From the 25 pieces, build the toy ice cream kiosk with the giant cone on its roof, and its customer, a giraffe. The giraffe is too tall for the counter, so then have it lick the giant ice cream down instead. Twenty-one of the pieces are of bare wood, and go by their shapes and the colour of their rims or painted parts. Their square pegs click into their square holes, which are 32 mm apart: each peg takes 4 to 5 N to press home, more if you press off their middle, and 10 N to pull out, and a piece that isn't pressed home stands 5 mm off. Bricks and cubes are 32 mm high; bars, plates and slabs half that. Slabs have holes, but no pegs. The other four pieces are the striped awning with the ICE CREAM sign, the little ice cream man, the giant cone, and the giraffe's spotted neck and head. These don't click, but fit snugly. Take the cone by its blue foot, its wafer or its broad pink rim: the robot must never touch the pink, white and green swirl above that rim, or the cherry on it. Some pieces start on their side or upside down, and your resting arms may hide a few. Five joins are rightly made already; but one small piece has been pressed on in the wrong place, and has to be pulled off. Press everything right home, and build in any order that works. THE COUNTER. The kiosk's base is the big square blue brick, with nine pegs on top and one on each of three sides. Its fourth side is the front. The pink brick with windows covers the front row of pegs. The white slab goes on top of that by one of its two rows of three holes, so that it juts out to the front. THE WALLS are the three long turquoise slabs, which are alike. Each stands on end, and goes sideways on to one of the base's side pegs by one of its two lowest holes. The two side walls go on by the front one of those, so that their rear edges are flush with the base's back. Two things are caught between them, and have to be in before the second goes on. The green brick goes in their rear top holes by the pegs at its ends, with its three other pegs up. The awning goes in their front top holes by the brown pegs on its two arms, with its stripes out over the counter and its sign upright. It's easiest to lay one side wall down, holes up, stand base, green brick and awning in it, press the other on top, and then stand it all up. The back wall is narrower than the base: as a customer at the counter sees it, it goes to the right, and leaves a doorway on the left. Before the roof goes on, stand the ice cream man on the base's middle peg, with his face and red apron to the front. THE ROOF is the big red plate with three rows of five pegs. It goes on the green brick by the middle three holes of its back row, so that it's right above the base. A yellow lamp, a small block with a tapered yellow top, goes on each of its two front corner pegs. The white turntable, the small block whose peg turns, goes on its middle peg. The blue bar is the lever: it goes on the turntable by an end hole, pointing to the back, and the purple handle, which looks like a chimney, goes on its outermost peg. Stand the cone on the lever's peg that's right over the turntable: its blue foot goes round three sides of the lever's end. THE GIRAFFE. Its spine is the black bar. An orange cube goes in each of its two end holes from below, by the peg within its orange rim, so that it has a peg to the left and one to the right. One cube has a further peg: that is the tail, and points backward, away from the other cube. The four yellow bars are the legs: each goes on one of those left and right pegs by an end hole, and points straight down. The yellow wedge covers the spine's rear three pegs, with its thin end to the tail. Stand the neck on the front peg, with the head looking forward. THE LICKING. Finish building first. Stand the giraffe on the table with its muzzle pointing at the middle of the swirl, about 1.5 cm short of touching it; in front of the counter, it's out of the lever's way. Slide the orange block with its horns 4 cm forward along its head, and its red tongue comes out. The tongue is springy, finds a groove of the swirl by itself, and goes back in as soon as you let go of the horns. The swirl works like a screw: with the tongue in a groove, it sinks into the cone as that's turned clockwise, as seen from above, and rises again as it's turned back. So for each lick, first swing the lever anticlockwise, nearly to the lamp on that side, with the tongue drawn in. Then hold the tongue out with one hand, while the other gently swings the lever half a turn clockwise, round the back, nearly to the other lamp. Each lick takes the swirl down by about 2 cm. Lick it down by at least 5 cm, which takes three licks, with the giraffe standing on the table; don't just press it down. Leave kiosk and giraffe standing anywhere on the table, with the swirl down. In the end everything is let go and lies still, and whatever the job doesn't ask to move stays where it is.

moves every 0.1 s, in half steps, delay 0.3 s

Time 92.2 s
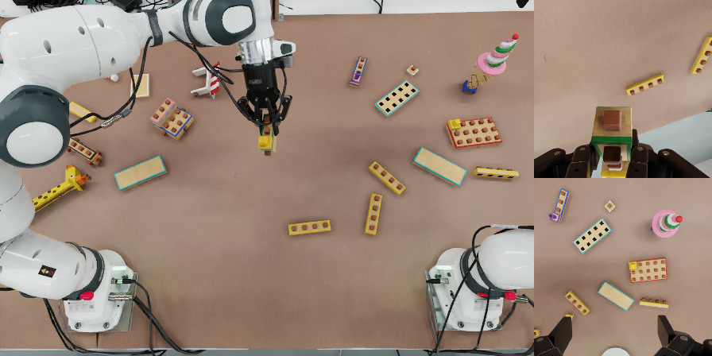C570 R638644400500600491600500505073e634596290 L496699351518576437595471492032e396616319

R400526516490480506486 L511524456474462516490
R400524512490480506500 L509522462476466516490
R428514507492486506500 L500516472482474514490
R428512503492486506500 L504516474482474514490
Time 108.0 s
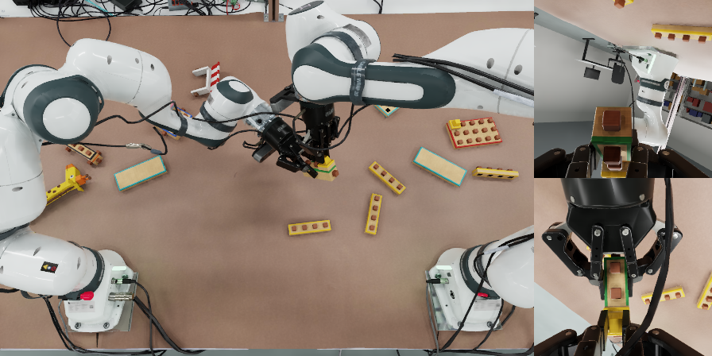C570 R529700337519586453566524571018e607603302 L528711333572507431565525571032e396632334

hold
hold
R500498504 L502504498
R496494508500500498490 L504506496
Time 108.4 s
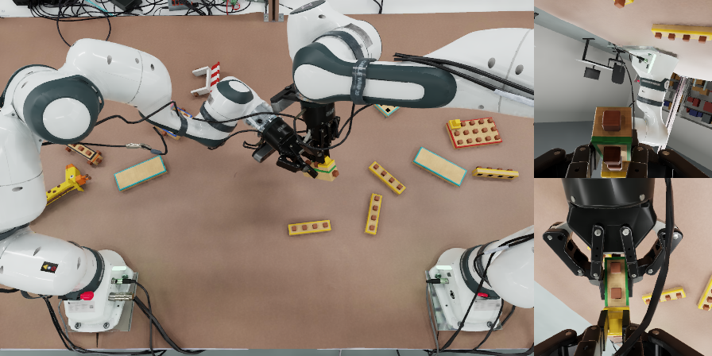C570 R529700337519586453566525571018e607603302 L528711332572507431565525571032e396632334

R494492510 L506508492
R492488514 L508512490
R490484516498500496490 L510516488
R488482520 L512518484
R486480522 L512522482
R482478526 L512528480
R478478530498500496490 L512534478
R475476532 L512540476
R473474536 L512544474
R469472538 L514550472
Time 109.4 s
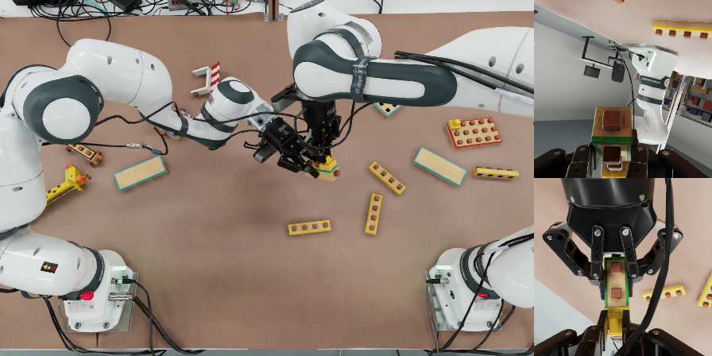C570 R530699336520585451566525571018e607604303 L529710332573506432565525572032e397632334

R469474538 L512550472
R471474536 L512550472
R471474536 L512550472
R471474536 L512548472
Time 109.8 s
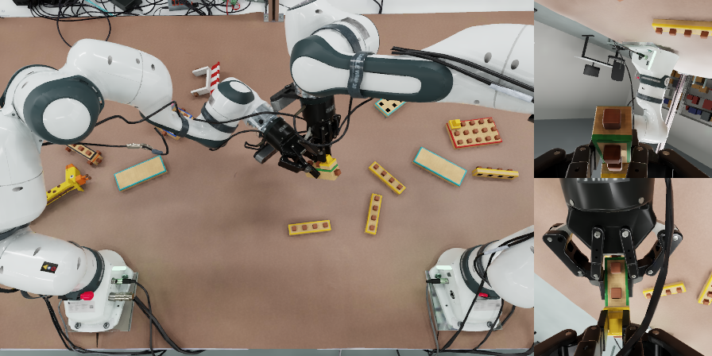C570 R530698337521583449566526571018e606605304 L529710332573505432565525572032e397632334

R471474534 L512548472
R471474534 L512548472
R471474534 L512548472
R471474534 L512548472
R473468536504500500490 L519544468
R475460538 L525538466
R473460538502500498490 L525540466
R471466540 L521546466
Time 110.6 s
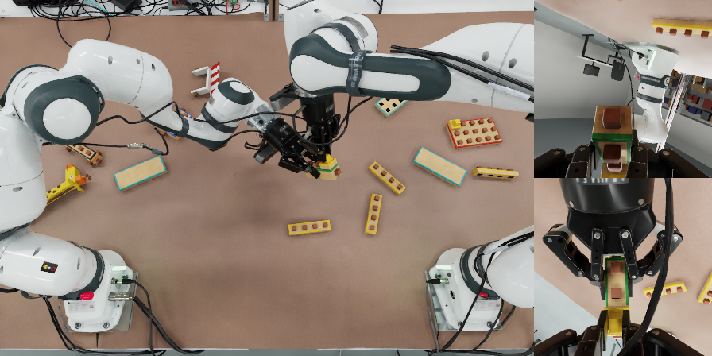C570 R530698337522583449566526571018e606605305 L529710332573505432565525572032e397632334

R467470541 L517552468504502504490
R465472541 L515556468504502504490
R467472541508502502490 L515556468504502504490
R467472541510502506490 L515558468504502504490
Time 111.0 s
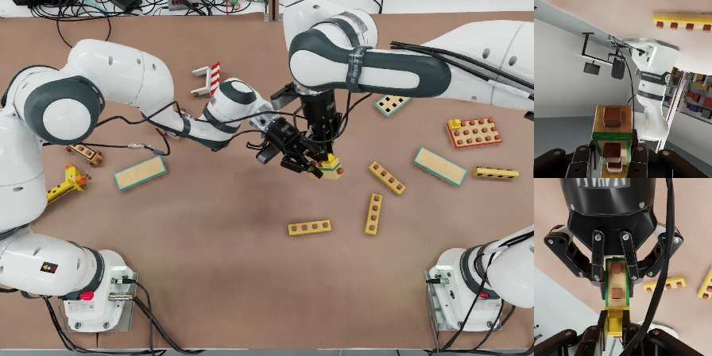C570 R530696337523582447566527570018e606605306 L531708331573504432565525571032e397632333

R467470541512502506490 L515558466506502504490
R467470541512502504490 L515558466506502504490
R467470541510502504490 L515560466506502504490
R467470541508502502490 L515560466506502504490
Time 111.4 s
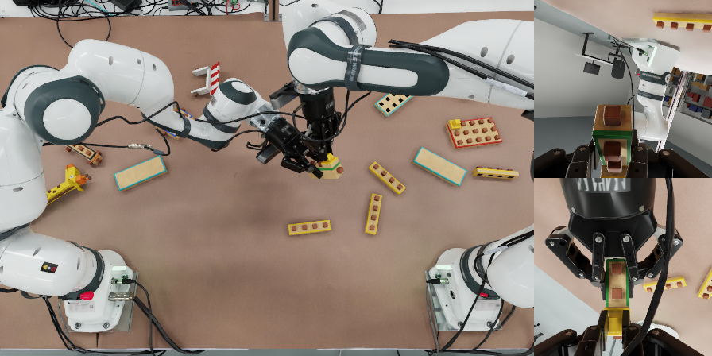C570 R530696337523582447566527570018e605606306 L531708331573504432565525572032e397632333

R467470541508502502490 L515560466504502506490
R467472541508502502490 L515560466504502506490
R469472540508502502490 L515560466504502506490
R469472540508502502490 L515560466504502506490
R469472540508502502490 L515560466506502506490
R469472540508502502490 L515560466506502506490
R469472540508502502490 L515560466506502506490
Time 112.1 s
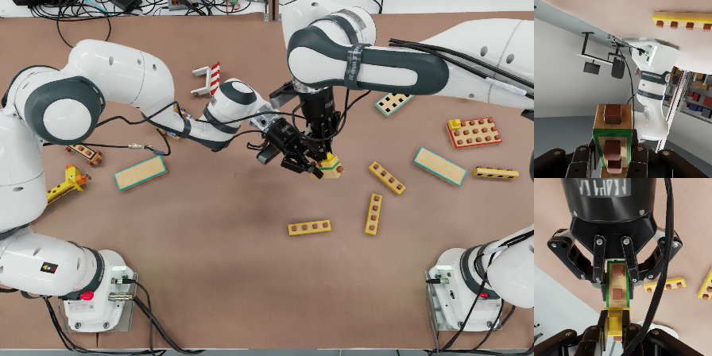C570 R530696337523582447566527570018e605606307 L531708331573504432565525571032e397632333

R469472540508502502490 L515560466506502506490
R467470541506500496490 L521556464506502506490
R465466541502498492490 L525552462506502506490
R463466543500496488490 L527550460506502506490
R459468543500496486490 L527550458506502506490
R455470543502498488490 L525552458506502508490
R455474543506500492490 L523556458506502508490
R455476543508502496490 L521560458506502508490
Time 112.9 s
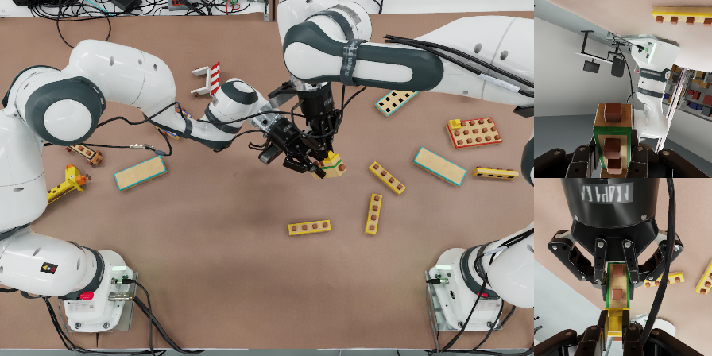C570 R530694338529578445565527571018e603609309 L533706331573503432565524572032e398632333

R455476541510502498490 L521560458506502508490
R455474541512504500490 L521560456506502508490
R457472539514506502490 L521560456506504508490
R459472537516506504490 L521562456506504508490
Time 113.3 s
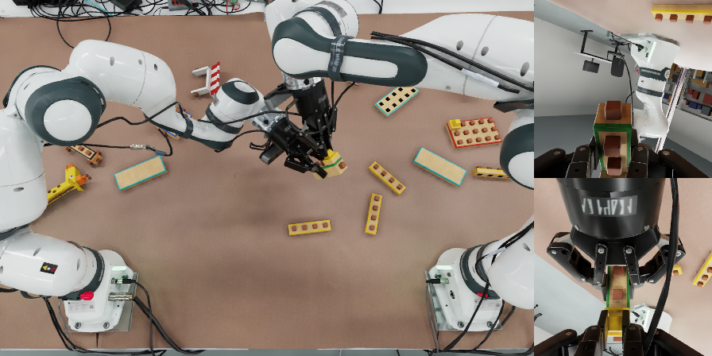C570 R530694338533575443564526572018e599612313 L533706331574503432565524572032e398632333

R461472537516506504490 L521562456506504508490
R461472537516506504490 L521564456506502508490
R461474537514506502490 L521566456506502508490
R461474537512506502490 L519566456506502508490
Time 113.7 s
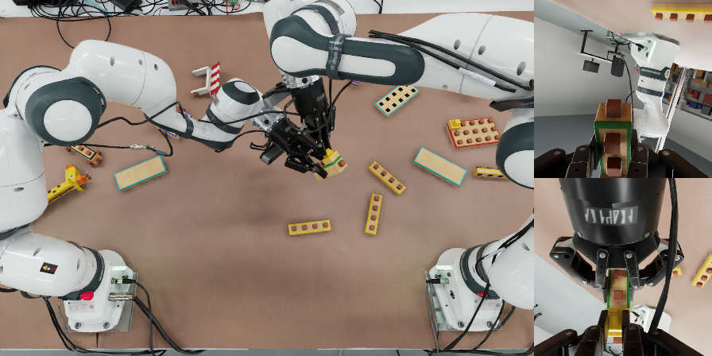C570 R529693339533575443564526572018e599613313 L533706330573503432565524572032e398632333

R461474537512504502490 L519566456506502508490
R461474537512504502490 L519568456506502508490
R461474537512504500490 L517568458506502508490
R461474535512504500490 L517568458506502508490
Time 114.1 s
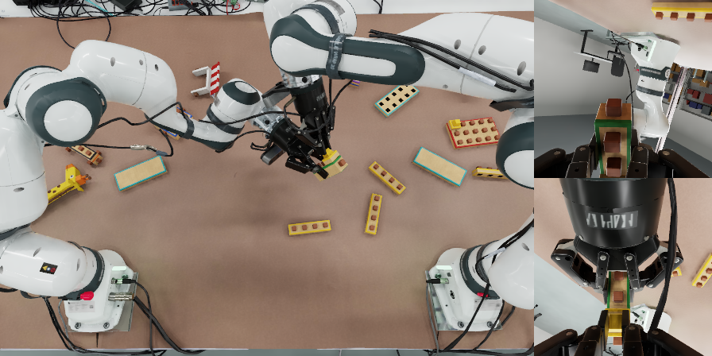C570 R529693339533575443564526572017e599613313 L534705330573503432565524572032e398632333

R463474535512504500490 L517568456506504508490
R463474535512506502490 L517568456506504508490
R463474535512506502490 L517568456506504508490
R463474535512506502490 L517568456506504508490
R463466539514508500490 L525562454506504508490
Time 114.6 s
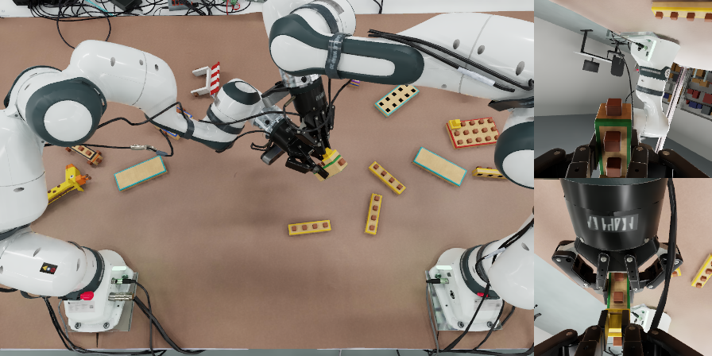C570 R529693339533575443564526572017e598613314 L534705330574503432565524572032e398632333

R463460545516508500490 L529558452506504508490
R463454547516510498490 L533556453506502508490
R461452549516510498490 L535556451506502510490
R459454551516510500490 L535560449504504510490
R461462545514508498490 L529564450504504512490
R476480530508504492490 L517546466502504506490
R484502520504504490490 L504526490
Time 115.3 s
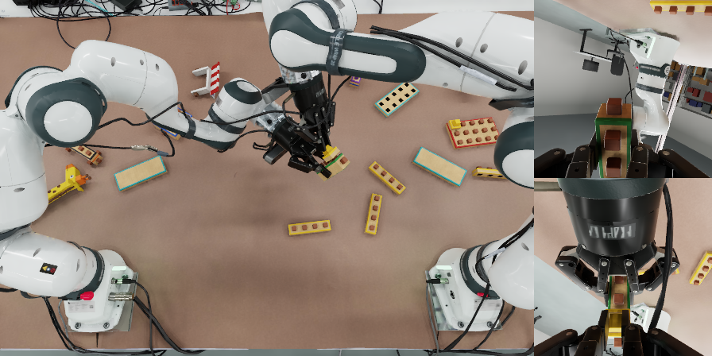C570 R527689343531578445565524572017e598613314 L537706328574504432565523572032e400632333

R486514516502502488490 L500516504
R486516514504504490490 L500512506
R488514514506504492490 L500512504
R488510514508504492490 L502512502
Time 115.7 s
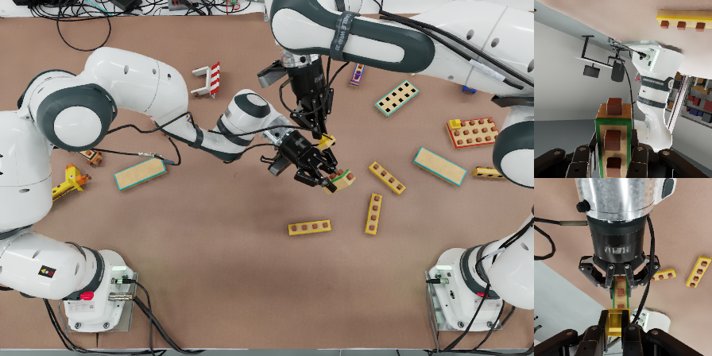C570 R525684345529579446566524571017e598614314 L539711323573506432565525571032e403634332

R488510514508504492490 L502512500
R486510516506502492490 L504514500
R486510516506502490490 L504514498
R486512514504502490490 L504514498
R488512514504502490490 L504514498
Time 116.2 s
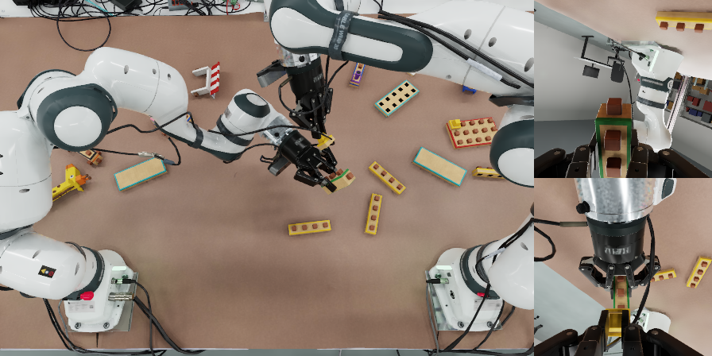C570 R525684345529579446566524571017e598614315 L539711323573506432565525572032e403634332

R490514514504502488490 L504514498
R490514512504502488490 L504512498
R490514512504502488490 L504512500
R490516512506502490490 L502508500
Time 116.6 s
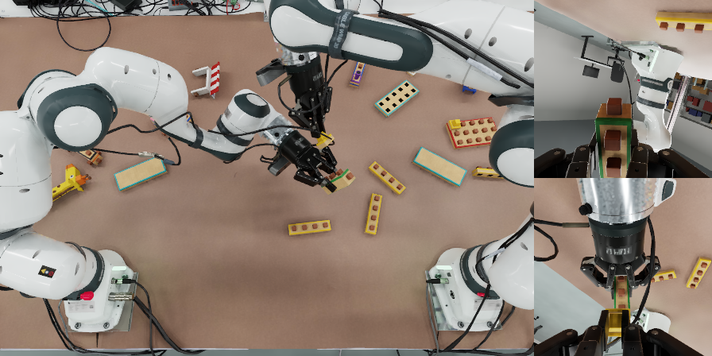C570 R524683346529579446566525571017e597615315 L539711323573506432565526572032e403634332

R490516512506502490490 L502506502
R492514514506502490490 L502504502
R492514514506502490490 L502504502
R492514514506502490490 L502504502
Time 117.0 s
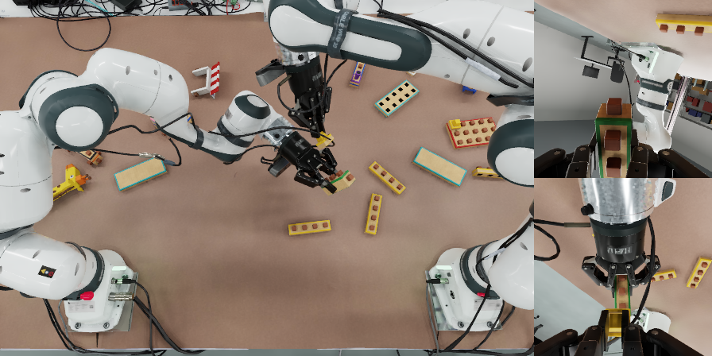C570 R524683346529579446566525571017e597615315 L539712323573506432565526572032e403635332

R492514514506502490490 L502504502
R492514514506502490490 L502504502
R490512510504502492490 L502504502
R490508508502502494490
R494504506
R498498506
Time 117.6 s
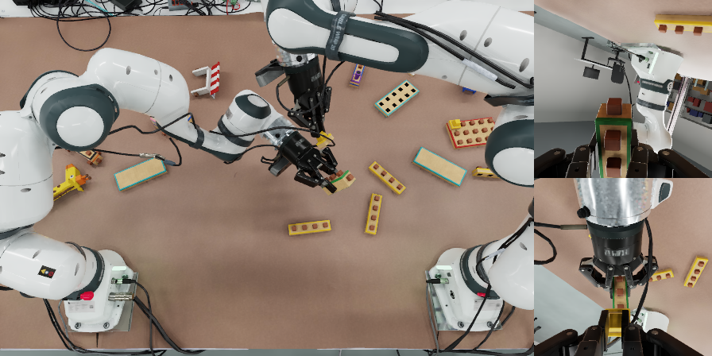C570 R524685346531579447567521571017e596616316 L540713323572507431566525571032e403635333

R500496506
R500494504
R500494502
R500496502
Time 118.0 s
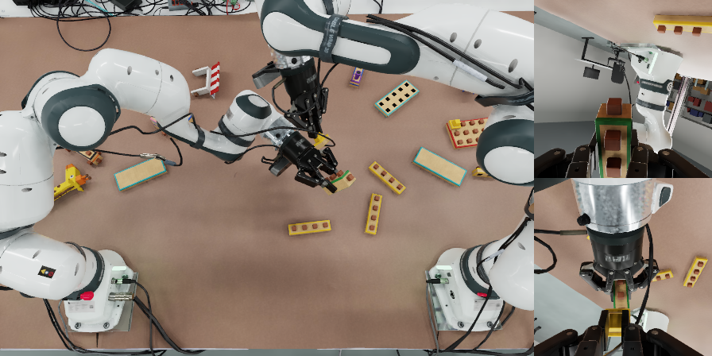C570 R523686347532579447567521571017e595618317 L540713323572507431566524571032e403636333

hold
hold
R502498502
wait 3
R510502510502502500490
R520506518504506502490
R539514537508512504490
R555520549512516508490
R571524557516520510490
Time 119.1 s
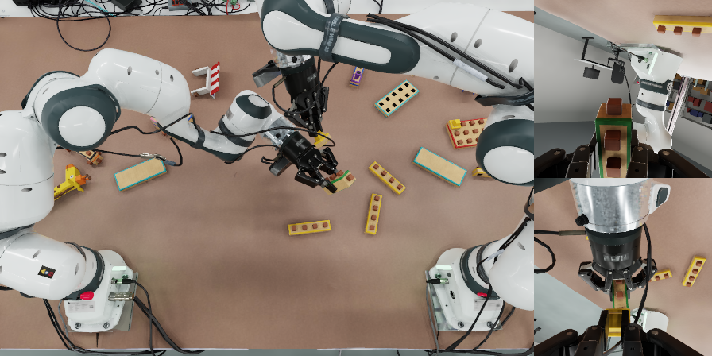C570 R524686348532579448568519571017e595617317 L540713323572507431566524571032e404636333

R583524557518520510490
R589524553518518510490
R570516529514510508490
R568518527514510508490
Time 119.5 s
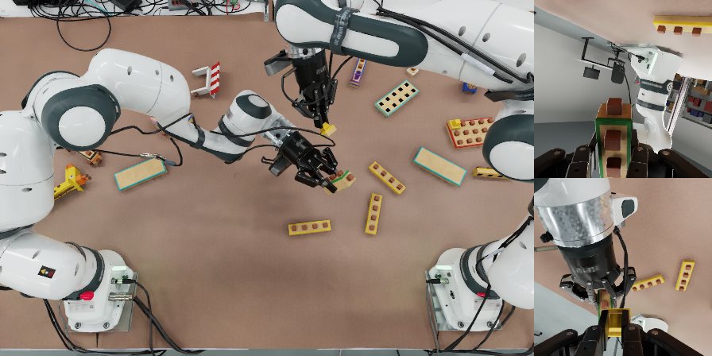C570 R530690358525583450575516564017e599615316 L540713323572507431566524571032e404636333

R568522531514510510490
R575528543516512510490
R564522531512508508490
R567522533514508508490 L492502498502500502490
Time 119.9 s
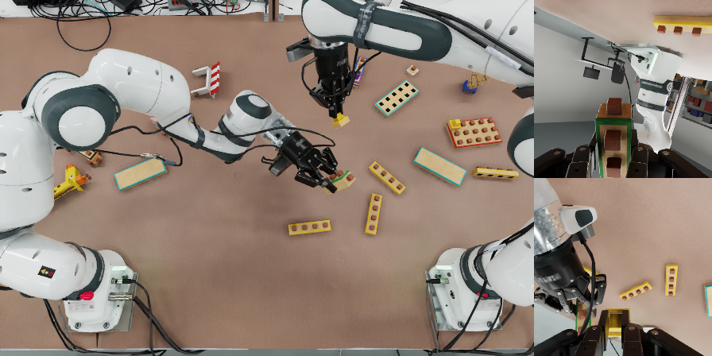C570 R539692365519587454580514559017e606610314 L540713323572507431566524571032e404636333

R569522537516510508490 L486506498504500504490
R575526545518512508490 L478510496508502506490
R564518531514508508490 L480508496506502506490
R567518533516508508490 L468514493510502510490
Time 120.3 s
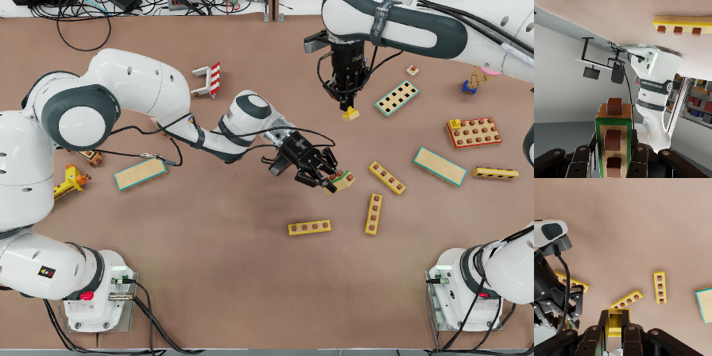C570 R547696373514590458583512554017e610607312 L540713323572507431566524571032e403636333

R569520537518508508490 L456520491514502514490
R575524545520510506490 L444526489518502516490
R564518531514508506490 L452520489516502514490
R563518533514508506490 L442524487520504516490
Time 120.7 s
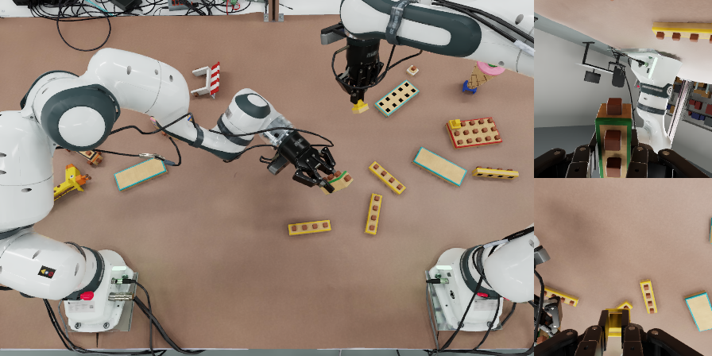C570 R555699381510593464587510549017e614605310 L537715323571511430566523571032e403634332

R565520539516508506490 L430532487524504520490
R573524549520510506490 L418542487528506522490
R559518533514506504490 L432530489522504518490
R563518533514506504490 L430530487524504518490
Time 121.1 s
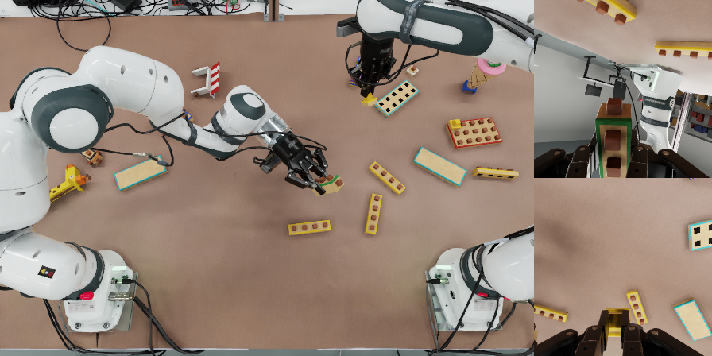C570 R563702388506595470590508543017e616604309 L531719323568521430567521571032e402630330

R565518537516508504490 L426534487526506518490
R573522547520508504490 L416542487530508520490
R562516531516506504490 L432532487522504516490
R566516531516506504490 L430532487524506516490
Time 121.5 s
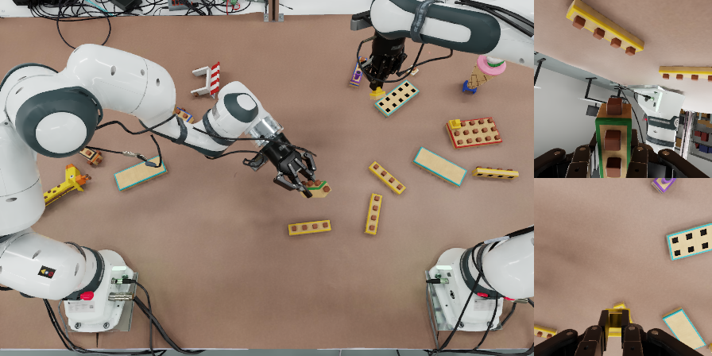C570 R570705396504597476592506538017e618603309 L523724322564534430568519571032e400624326

R567516533516508504490 L426536487528508516490
R575520543520508502490 L416542487532510519490
R564514529516506502490 L434530487524508514490
R562514525514504502490 L426532487526510514490
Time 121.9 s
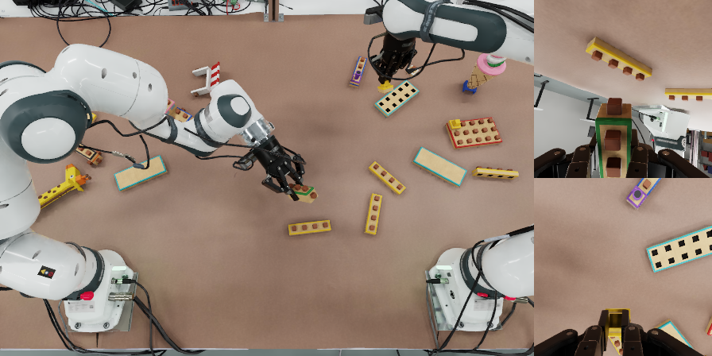C570 R579709404502598483594504533017e620603310 L514730321558545432570516570032e398619322

R560514525514504502490 L418538487530512514490
R558514525514504502490 L416540489530512514490
R558516525514504502490 L408544487532514515490
R554516523514504502490 L402544486534516515490
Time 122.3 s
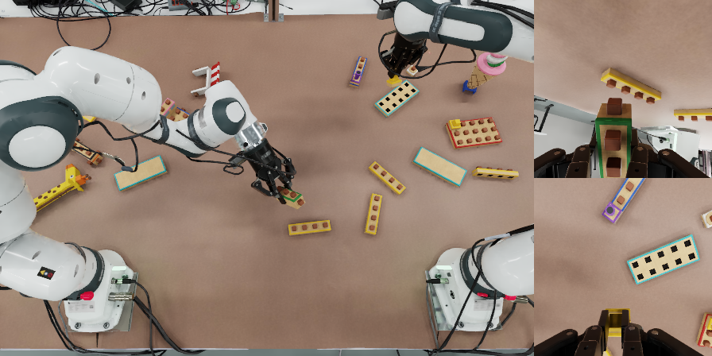C570 R587711411501599489596502529017e622603310 L505735320551557435573512567032e397615317

R546514519512502502490 L410540487532514515490
R542512515510502502490 L414538487532516513490
R538510513508502500490 L420534487532516513490
R532510509508500500490 L436526489526512510490
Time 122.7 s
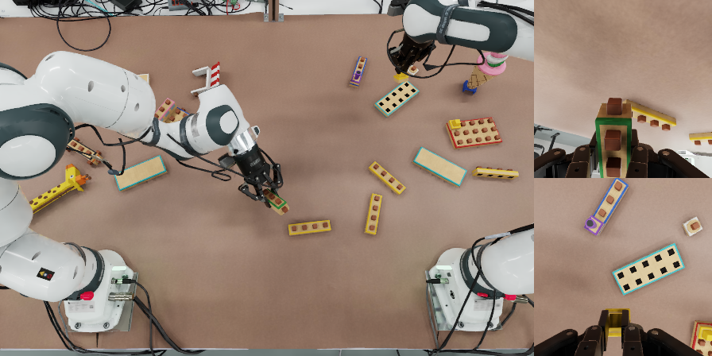C570 R593714416500600495597501525017e623603311 L494742320542569441578507563032e397612313

R528510508508500500490 L444524491522510508490
R524510506506500502490 L450522493518508506490
R522510504 L456520495514508504490
R520510502 L460520495510504504490
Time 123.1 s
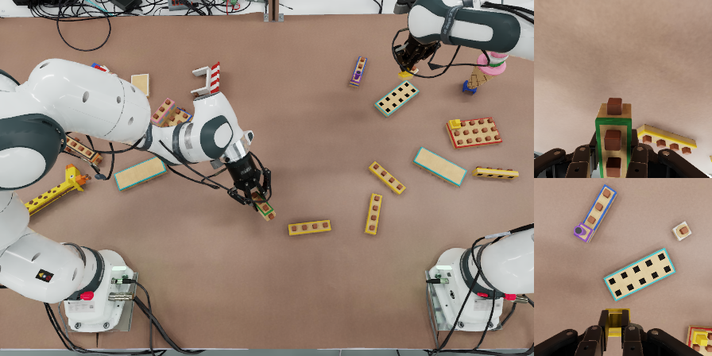C570 R596714418500600497597500523017e624603311 L487747318534577447582503557032e396609309

R518508500 L464518495508502504490
R516508500 L468518495506500504490
R514508500 L472514494
R514508500 L476516494
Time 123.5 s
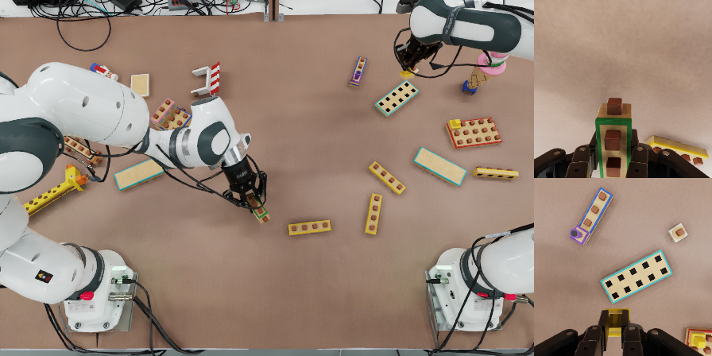C570 R598715419500600498598500522017e624603311 L483750318532580449583501555032e396609308

R512508500 L480518494
R512508500 L482518496
R512508500 L486518496
R512508500 L488516496
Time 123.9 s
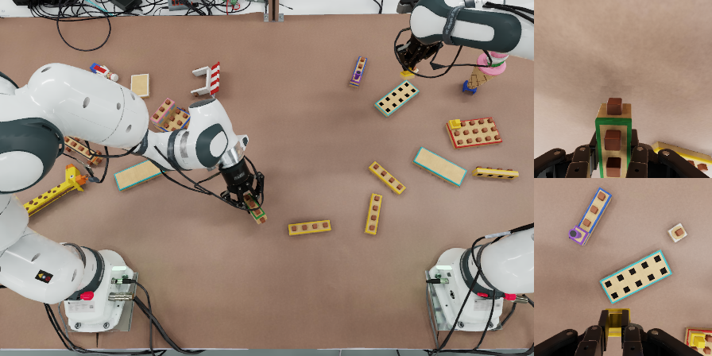C570 R598715419500600498598500522017e624603311 L482752318532581450583501555032e396609308

R512508500 L488514494
R512506498 L488514494
R508504496 L488514494
R502500496 L488514494
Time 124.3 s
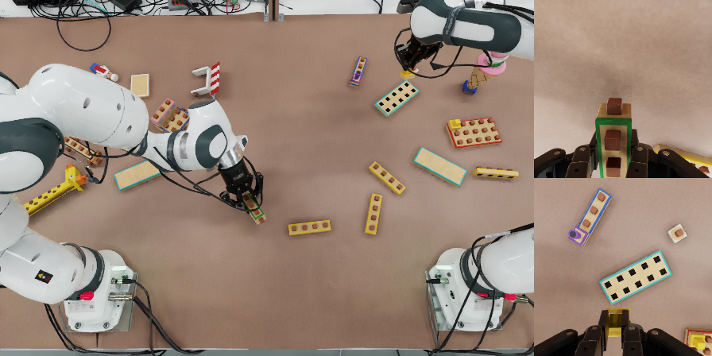C570 R598715419500600499597500523017e624603311 L481752318532581450583501555032e396609308

R496496496 L490514494
R496496496 L492512496
R496496496 L496508496
R494496496 L498504498
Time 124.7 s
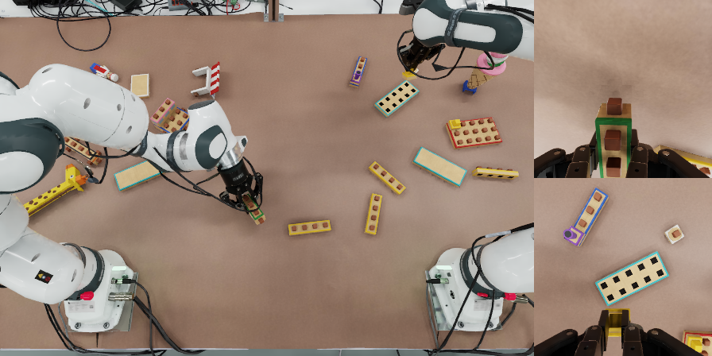C570 R600716419500600499597500523017e625603311 L480753318531581451583501555032e396609308

R496496494
R496496494
R496496494
R496496496
R494496496
R496496494
R496496494
R496496494
R496494496
R496494496
R496494496
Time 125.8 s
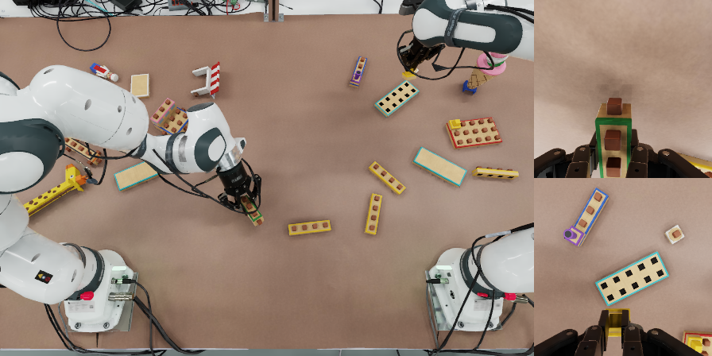C570 R600716419500600499597500523017e625603311 L479754318531582451583502555032e396609308

R496494496
R498494496
R498494496
R500494496
R500496496
R502498496502504498490 L500504504512500506490
R506500494502508498490 L498508508524502514490
R512506492500518494490 L496512506534502521490
R518510492500526490490 L490510504540502527490
R528514492500536486490 L486502506544500529490
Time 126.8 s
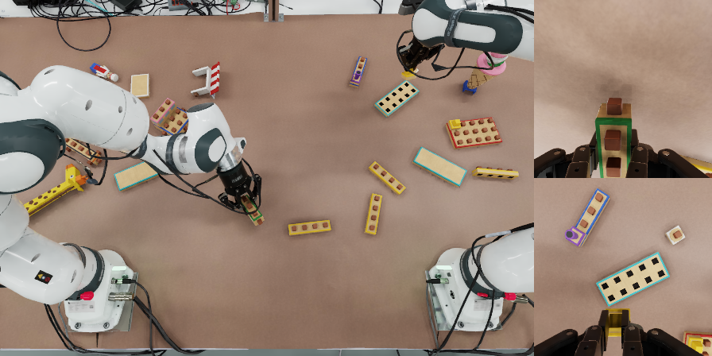C570 R600716419500600500597500523017e625603311 L480755319530584454584500555032e398609307

R536520495500542484490 L482496510544500529490
R540524495502546482490 L482492510532498521490
R540526495502548480490 L482492508520498512490
R538528497504548480490 L480492508510498506490
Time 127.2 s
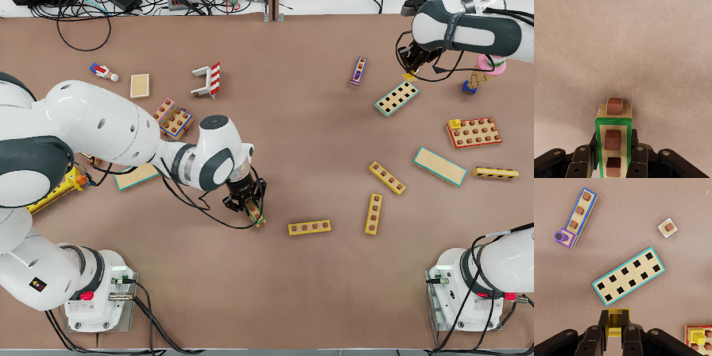C570 R602718418504600499599496510017e625603311 L481760319517594472585500553032e402609303

R534530499504548480490 L478496512506498506490
R534532501506548480490 L480494510506498504490
R534534503506548478490 L482496510506498504490
R536536505508548478490 L482498508506498504490
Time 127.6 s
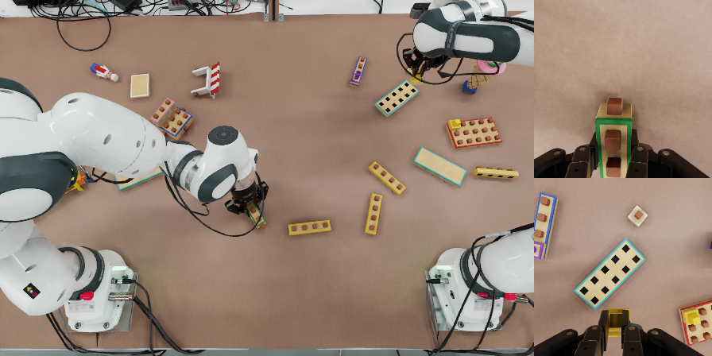C570 R608721417511599498598489487017e625603311 L481761319514596478585500553032e404608300

R536536505508548478490 L482500508506498504490
R536536505510548480490 L482500508504498504490
R538534505512548480490 L482500508504496504490
R538532505512546478490 L482500508504496504518
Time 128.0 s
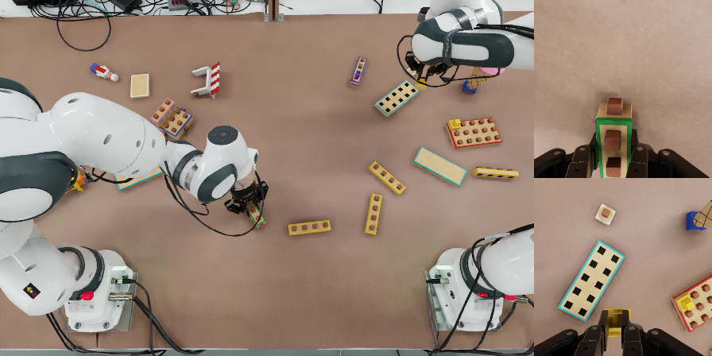C570 R614725416519598498591481464017e624604313 L481761319514597478585500553032e404608300

R538532503514546478490 L482500508504498504518
R536532503516546478490 L482496508504498504518
R538534503516546478490 L482492508504498504511
R538534505518546480490 L484482510504498504500
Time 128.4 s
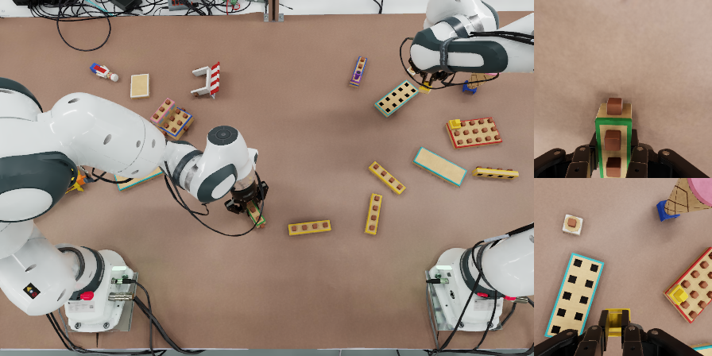C570 R619729415527596497579476443017e623605315 L481761319514597478585499553039e404608300

R540532505518544480490 L484472510
R540532505520544480490 L482456512
R540532505522544478490 L480440516
R540532505522544478490 L476426516
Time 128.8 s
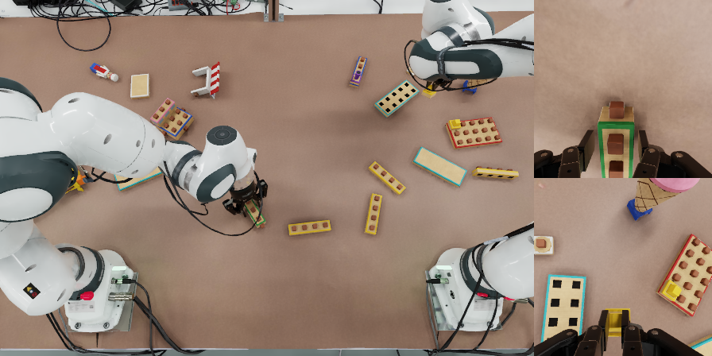C570 R624733414534594497562475426017e621606316 L480761320514597478585500553050e404608300

R540532505524542480490 L472416516
R540532505524542480490 L471416536502502504500
R542532505526542480490 L471420554504504504500
R538528505524538482490 L461434573506510502500
